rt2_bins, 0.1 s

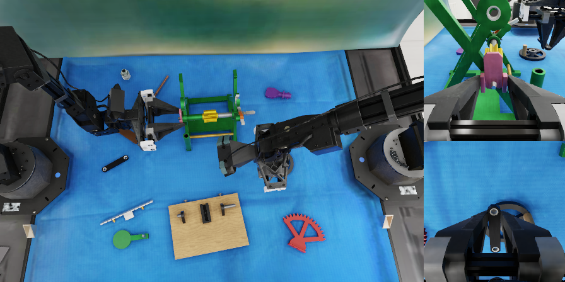R -7 -140 55, 2 -3 -100, 100 8 2, 13. L 121 76 90, 5 -100 1, -100 -5 0, 30. Camera -207 3 771, 36 -1 -93, -3 -100 0

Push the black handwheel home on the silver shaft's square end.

0 128 128 128 128 128 128 254 128 128 128 128 128 128 164
